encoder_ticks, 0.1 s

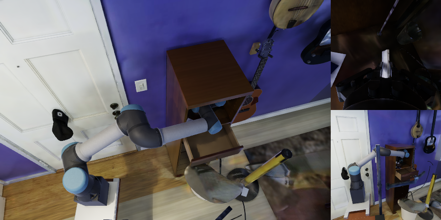R joints -249 -27 39 -94 -57 -148, 681 553 71, -30 47 -83, 28 87 40, 18. Camera 446 -258 1325, 1 51 -86, 100 -1 0
-783,1738,2491,974,1404,360,18

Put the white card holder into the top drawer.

-786,1733,2491,974,1404,360,0
